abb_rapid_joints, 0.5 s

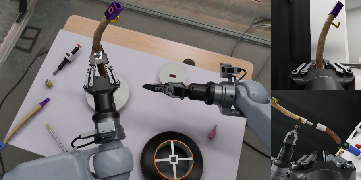R joints 3 66 -69 55 101 -25 -70, 479 104 232, -19 98 -3, 51 8 -86, 16. L joints 51 -53 23 -117 -20 3 -87, 492 247 348, 88 45 16, 46 -89 -3, 20. Camera 156 30 983, 37 12 -92, 32 -95 0
T_ROB_R: MoveAbsJ [2.6,65.5,-69.3,55.0,101.2,-25.2,-70.5], vmax, fine, tool0;
T_ROB_R: g_MoveTo 16.4;
T_ROB_L: MoveAbsJ [51.3,-53.1,22.9,-117.2,-19.8,3.3,-86.7], vmax, fine, tool0;
T_ROB_L: g_MoveTo 19.9;

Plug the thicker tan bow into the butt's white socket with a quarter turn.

T_ROB_R: g_MoveTo 16.7;
T_ROB_L: MoveAbsJ [53.1,-56.0,20.3,-113.9,-16.6,3.7,-85.4], vmax, fine, tool0;
T_ROB_L: g_MoveTo 0.0;
